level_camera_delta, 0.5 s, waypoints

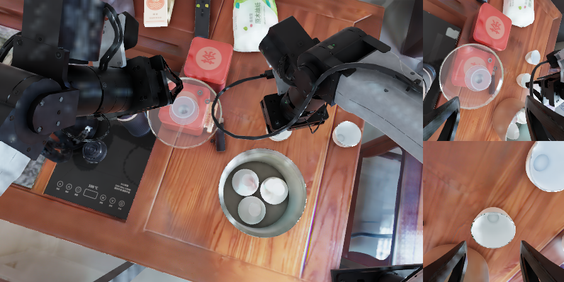R 150 550 174, 0 100 0, 98 0 22, 56. L -84 422 188, 43 82 38, 88 -48 4, 71. Camera 630, 1 97 24, 100 -1 0

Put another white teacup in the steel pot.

R500532498499500499516 L500500500500500500501
